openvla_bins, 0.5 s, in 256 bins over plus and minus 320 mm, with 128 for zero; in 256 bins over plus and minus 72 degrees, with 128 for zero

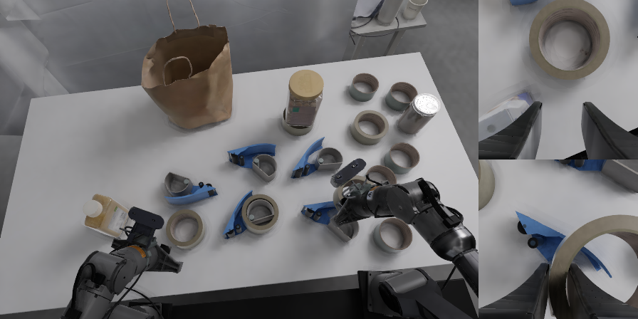R 254 107 744, -19 18 97, 83 -49 25, 15. L -187 210 729, 15 11 98, 94 30 -18, 29. Camera 871, -6 -41 -91

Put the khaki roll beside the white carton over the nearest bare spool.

125 138 126 125 122 130 0 150 125 146 120 129 132 68
